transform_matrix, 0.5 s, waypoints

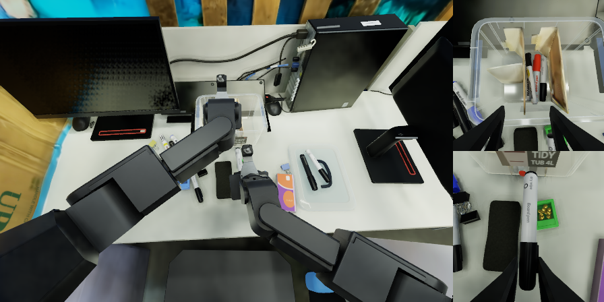R 452 -26 85, 52 13 -84, 16 -99 -6, 23. L 617 37 166, 55 1 -84, 3 -100 1, 51. Base. Camera 220 22 653, 50 0 -86, 1 -100 0
right matrix: 0.837 0.158 0.524 0.452 0.102 -0.986 0.133 -0.026 0.537 -0.058 -0.841 0.085; gripper: 0.023
left matrix: 0.835 0.031 0.550 0.617 0.033 -0.999 0.007 0.037 0.550 0.013 -0.835 0.166; gripper: 0.051
base: 0.000 0.000 0.000

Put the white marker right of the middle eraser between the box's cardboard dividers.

right matrix: 0.836 0.118 0.535 0.449 0.092 -0.993 0.074 -0.031 0.540 -0.012 -0.841 0.113; gripper: 0.019
left matrix: 0.764 -0.056 0.643 0.576 -0.046 -0.998 -0.032 0.095 0.644 -0.005 -0.765 0.167; gripper: 0.060
